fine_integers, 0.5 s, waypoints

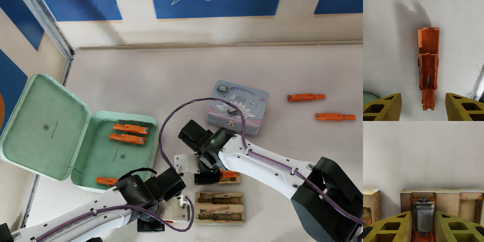R 250 38 32, -2 23 -97, 100 8 0, 19. L 124 161 54, 0 1 -100, -99 -11 0, 40. Camera 11 7 856, 45 11 -89, 5 -99 -10
24967,3842,3240,-20079,-21754,-2269,1907,12438,16085,5412,-23320,20976,96,3994

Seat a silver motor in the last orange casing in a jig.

24739,3606,4175,-20060,-21713,-2174,3104,12438,16085,5412,-23320,20976,96,4068
